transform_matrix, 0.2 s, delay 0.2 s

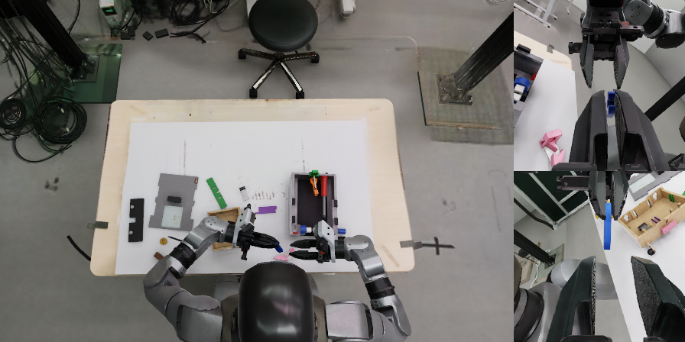R 157 -69 150, 3 96 -28, 83 -18 -52, 24. L 174 -19 165, -21 -98 -3, -82 16 54, 5. Camera 65 38 1115, 31 -1 -95, -1 -100 1
right matrix: 0.552 0.833 0.029 0.157 0.215 -0.176 0.961 -0.069 0.806 -0.524 -0.276 0.150; gripper: 0.024
left matrix: 0.523 -0.825 -0.214 0.174 -0.144 0.163 -0.976 -0.019 0.840 0.541 -0.033 0.165; gripper: 0.005

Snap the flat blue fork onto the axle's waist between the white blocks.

right matrix: 0.560 0.828 0.026 0.157 0.230 -0.186 0.955 -0.052 0.796 -0.529 -0.294 0.147
left gripper: 0.000
